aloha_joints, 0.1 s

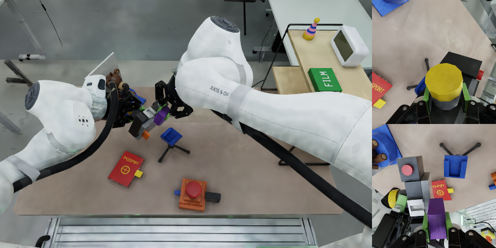R joints 21 0 20 -107 24 120 69, 422 60 272, -5 42 -91, -62 -73 -30, 26. L joints -6 -27 -17 -147 -56 148 -16, 462 156 209, 38 -53 -76, 43 -62 65, 47. Camera -2 3 879, 53 -2 -85, 0 -100 2
[-0.102, -0.470, -0.290, -2.568, -0.980, 2.583, -0.273, 0.54, 0.368, -0.004, 0.346, -1.870, 0.423, 2.087, 1.206, 0.30]

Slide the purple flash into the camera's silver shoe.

[-0.102, -0.470, -0.290, -2.568, -0.980, 2.583, -0.273, 0.08, 0.372, 0.017, 0.349, -1.846, 0.412, 2.089, 1.218, 0.00]
